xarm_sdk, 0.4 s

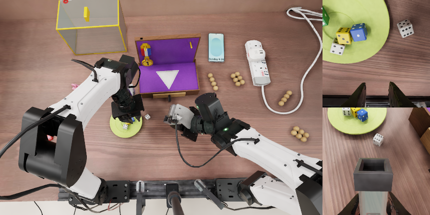R 228 -14 76, 23 66 -72, 94 -34 -1, 22. L 241 128 87, -31 -17 -94, 25 -96 10, 23. Camera 63 33 785, 30 0 -95, -1 -100 -1
right.set_servo_cartesian([228.2, -14.3, 75.9, -179.1, -44.3, 69.3])
right.set_gripper_position(192)
left.set_servo_cartesian([240.7, 127.9, 87.1, 174.1, 19.7, 12.4])
left.set_gripper_position(206)

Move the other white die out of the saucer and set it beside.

right.set_servo_cartesian([228.1, -14.2, 75.8, -179.0, -44.3, 69.3])
right.set_gripper_position(99)
left.set_servo_cartesian([237.5, 170.8, 65.4, 181.7, 9.8, -12.9])
left.set_gripper_position(203)
